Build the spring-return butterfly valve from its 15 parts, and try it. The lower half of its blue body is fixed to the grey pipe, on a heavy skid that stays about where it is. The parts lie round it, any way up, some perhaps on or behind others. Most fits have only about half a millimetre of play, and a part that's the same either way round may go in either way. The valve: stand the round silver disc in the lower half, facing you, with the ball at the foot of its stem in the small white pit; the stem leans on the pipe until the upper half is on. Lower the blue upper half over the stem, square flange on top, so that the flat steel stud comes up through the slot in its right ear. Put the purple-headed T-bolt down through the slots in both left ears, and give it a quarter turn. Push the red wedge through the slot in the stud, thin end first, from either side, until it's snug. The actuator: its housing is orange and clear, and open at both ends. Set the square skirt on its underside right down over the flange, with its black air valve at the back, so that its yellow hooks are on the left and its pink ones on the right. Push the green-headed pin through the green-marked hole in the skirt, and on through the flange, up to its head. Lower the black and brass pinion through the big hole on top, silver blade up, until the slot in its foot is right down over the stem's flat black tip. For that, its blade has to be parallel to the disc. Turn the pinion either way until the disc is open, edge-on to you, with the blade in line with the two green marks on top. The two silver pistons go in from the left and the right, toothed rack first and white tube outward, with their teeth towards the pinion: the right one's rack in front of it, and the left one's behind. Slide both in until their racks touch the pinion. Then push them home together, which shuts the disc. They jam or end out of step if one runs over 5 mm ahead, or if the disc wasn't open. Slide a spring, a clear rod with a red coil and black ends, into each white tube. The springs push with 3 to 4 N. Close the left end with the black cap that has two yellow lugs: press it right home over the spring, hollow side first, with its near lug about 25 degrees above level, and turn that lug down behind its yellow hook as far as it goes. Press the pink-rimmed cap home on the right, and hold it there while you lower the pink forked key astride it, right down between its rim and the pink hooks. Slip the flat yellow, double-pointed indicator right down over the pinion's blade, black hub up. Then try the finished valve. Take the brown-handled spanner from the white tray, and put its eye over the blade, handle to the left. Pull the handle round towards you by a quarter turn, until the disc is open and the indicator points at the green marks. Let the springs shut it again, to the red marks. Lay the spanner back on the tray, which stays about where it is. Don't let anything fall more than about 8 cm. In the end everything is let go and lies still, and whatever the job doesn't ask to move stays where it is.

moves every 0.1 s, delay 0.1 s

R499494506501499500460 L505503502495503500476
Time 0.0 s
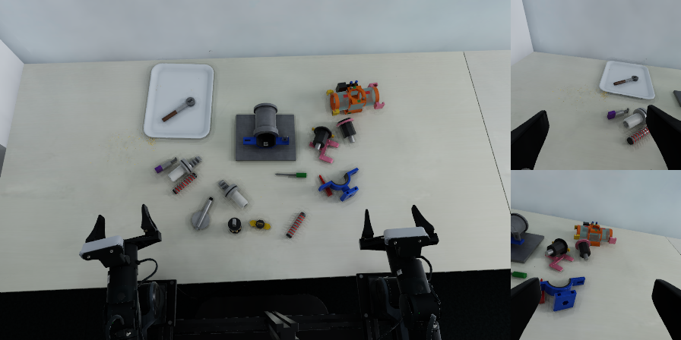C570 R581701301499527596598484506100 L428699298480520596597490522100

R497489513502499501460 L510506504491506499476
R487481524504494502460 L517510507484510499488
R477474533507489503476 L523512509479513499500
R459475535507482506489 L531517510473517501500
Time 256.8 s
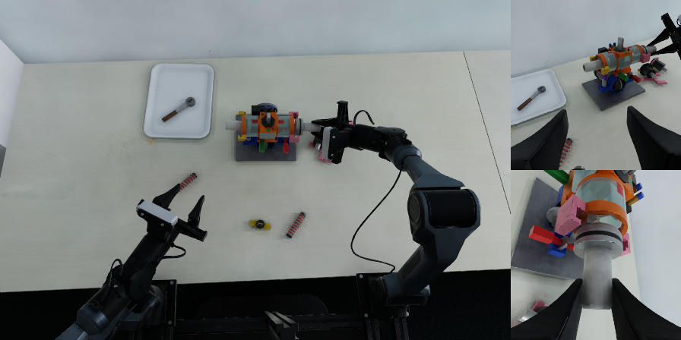C570 R542715361429551549500431572024 L467695309543524587590500456061

R496497501
R496497501
R497497501
R499497501
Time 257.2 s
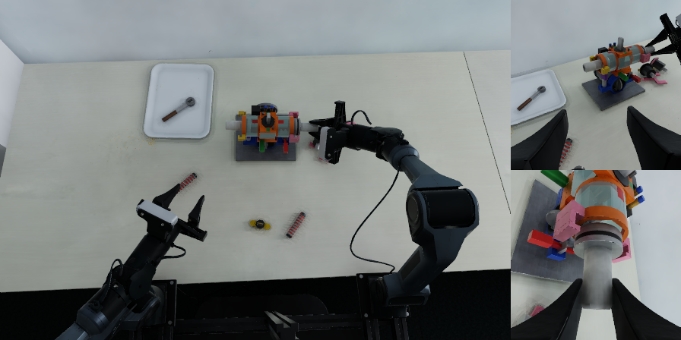C570 R540715361429551549500431572024 L467695309543524587590500456061

R499497501
R499497501
R499497501
R499497501
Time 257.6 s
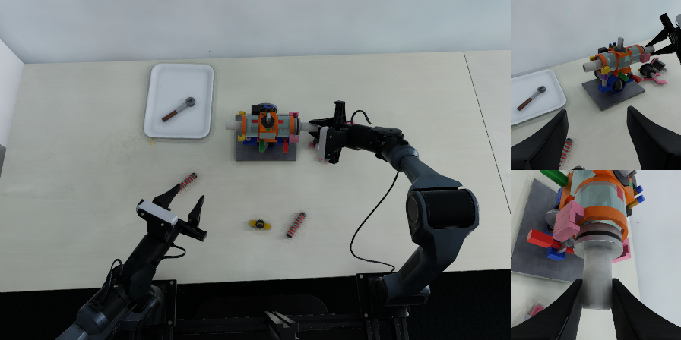C570 R540715361430551549500430572024 L467695309543524587590500456061

R500498500
R500498500
R500498500
hold
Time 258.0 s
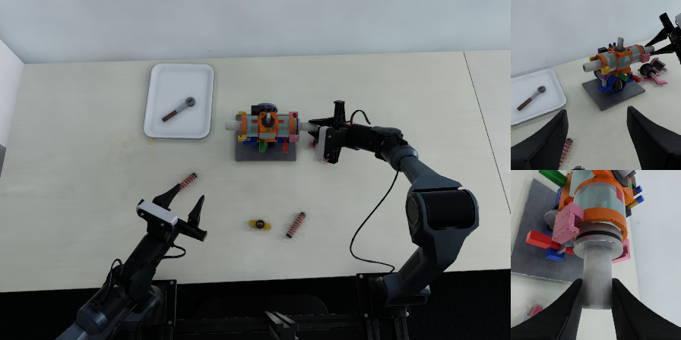C570 R540715361430551549500431572024 L467695309543524587590500456061

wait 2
R498499501
R495499501
R493499501
R492499501
R491499501
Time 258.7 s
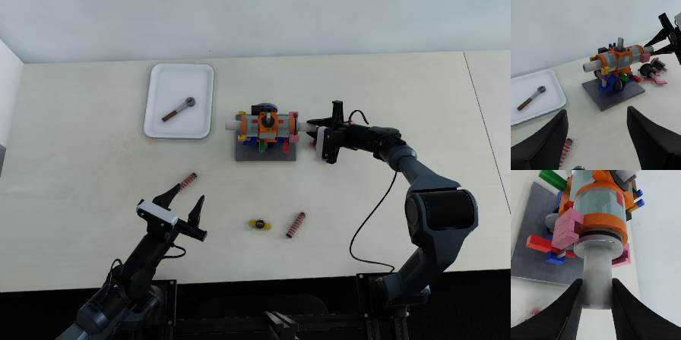C570 R539715361430551549500431572024 L467695309543524587590500456061

R491499502
R492499502
R494499502
R495499502
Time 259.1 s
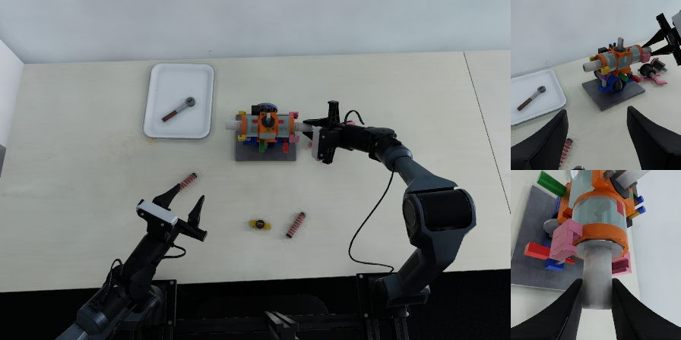C570 R536715361430552550500431572024 L467695309543524587590500456061

R495499501
R496499501
R498499502
R498499502
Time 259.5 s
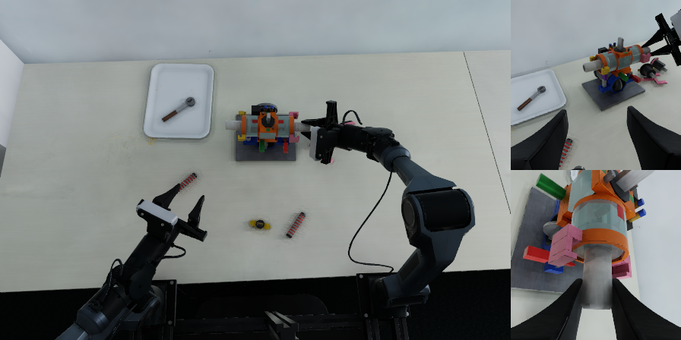C570 R535715361430552550500431572024 L467695309543524587590500456061

R499499502
hold
hold
hold
R500500500500500500515
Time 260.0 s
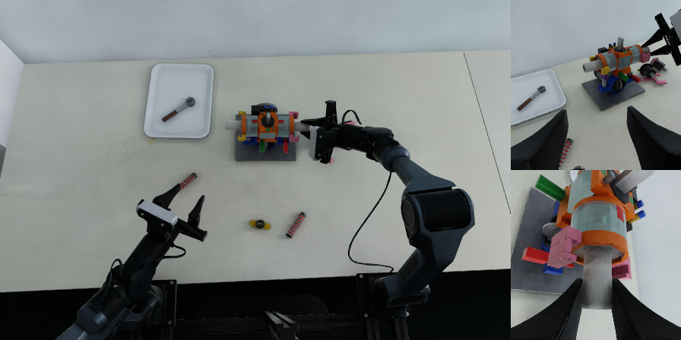C570 R535714361430551550500430572024 L467695309543524587590500456061

R500501499499500500515
R504499497499500500512
R509498494
R514495490
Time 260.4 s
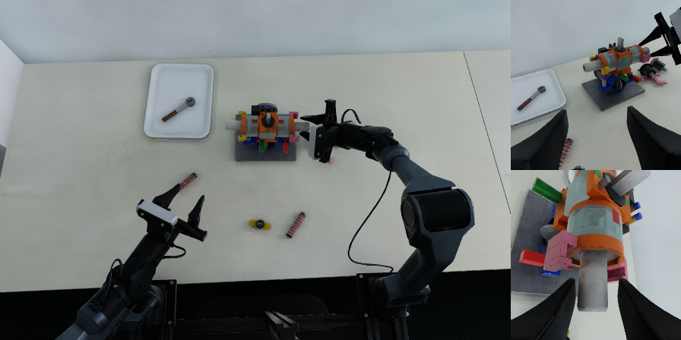C570 R534713361430551550501430572037 L467695309543524587590500456061

R516496488
R516498486
R514499487
R513501488
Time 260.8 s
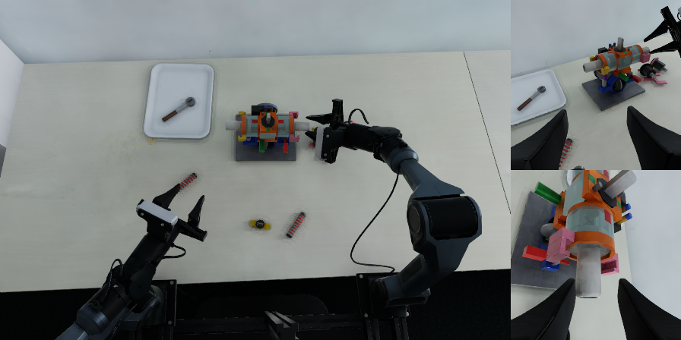C570 R538710359430550550501430571037 L467695309543524587590500456061

R511502489
R510503489
R510503489498500498500
R510503490
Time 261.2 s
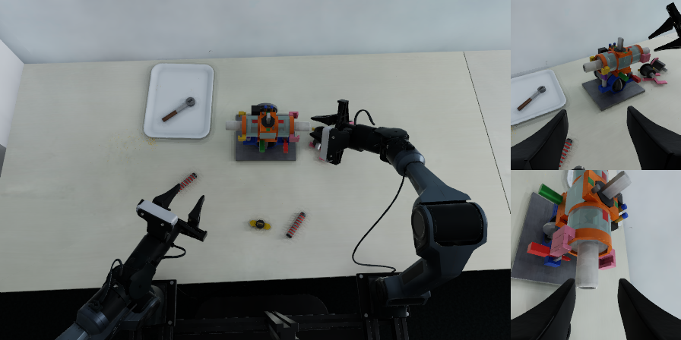C570 R540708358430550551501429571037 L467695309543524587590500456061

R508505491
R506506493
R505507493
R504507494
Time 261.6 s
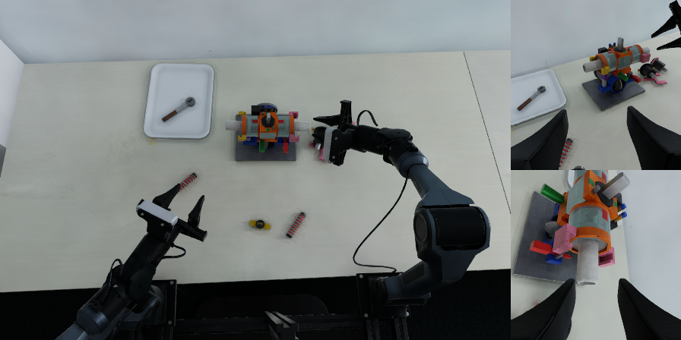C570 R542707357430550551501429571037 L467695309543524587590500456061

R504507494
R504508494
R503506495
R502503497
R501501499
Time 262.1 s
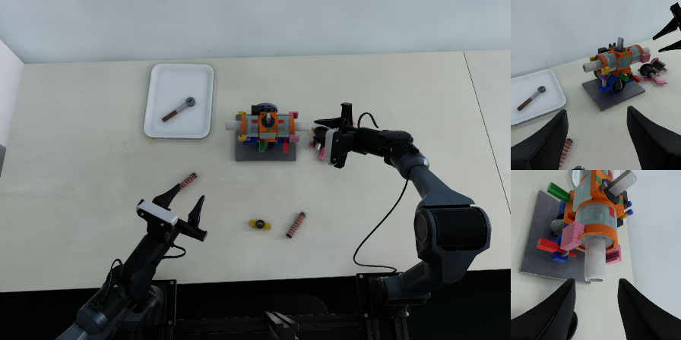C570 R542708356430552550500431572037 L467695309543524587590500456061

hold
hold
hold
R500494501497503504463 L503497510500500504460
R499488501494506507463 L505494521500500508460
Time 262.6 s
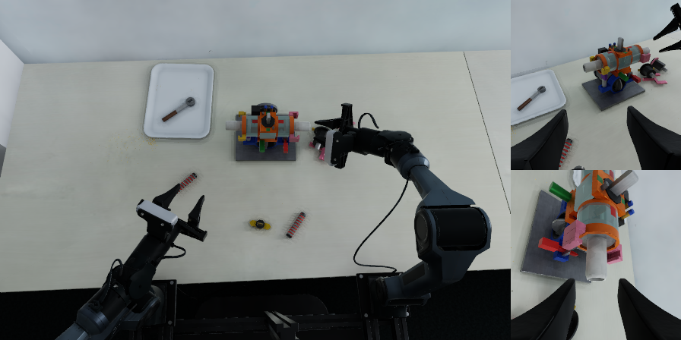C570 R543708355430552550500431572030 L467695309543524587590500456054

R498484502489511513478 L510494539500500514460
R498483504486514517500 L512497551499500518472
R498488507483518523500 L515507564499500521487
R499492509480521527500 L515514572499501523500
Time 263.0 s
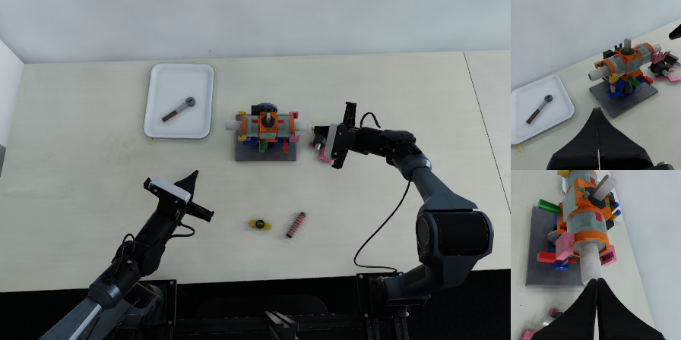C570 R542705355430550551517442580000 L471693322539531587589514455000

R501497510478523529500 L513526575499502523500
R503503511477523530500 L510536574498503523500
R505509512476523531500 L506540567498503519500
R507512512476524531500 L503543560498503517500
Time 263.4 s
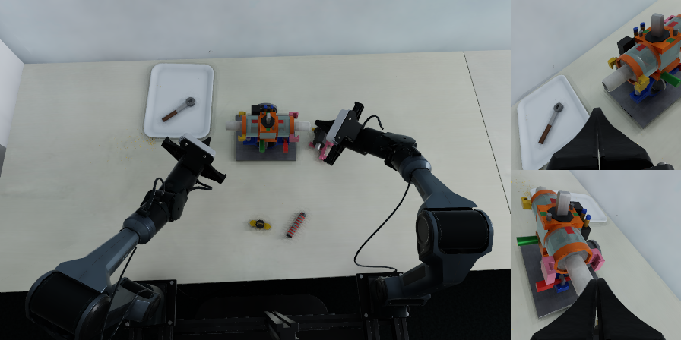C570 R542703358430542558550472582000 L475702347532544584582533452000

R509516512478523529500 L506537543498502513500
R510520512480521527500 L510529530499502509500
R505525510484518522500 L511517516499501505500
R501528508487515518500 L513509507
